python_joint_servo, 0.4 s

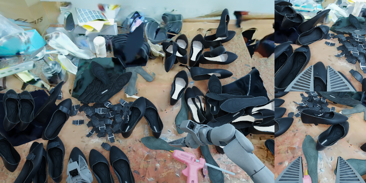R joints -100 -78 23 -128 39 -45 44, 416 -235 136, 31 48 -82, 88 -47 6, 86. L joints 132 -3 26 -163 -1 46 42, 306 227 130, 71 30 -64, 39 -92 -1, 30. Camera 24 -43 1277, 49 -1 -87, -2 -100 1
right.servo_j([-1.742, -1.361, 0.399, -2.234, 0.679, -0.780, 0.776])
right.gripper.move(0.086)
left.servo_j([2.300, -0.044, 0.453, -2.849, -0.024, 0.807, 0.736])
left.gripper.move(0.030)

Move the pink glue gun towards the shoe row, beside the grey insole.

right.servo_j([-2.147, -1.185, 0.697, -2.132, 0.357, -0.533, 1.094])
right.gripper.move(0.087)
left.gripper.move(0.031)
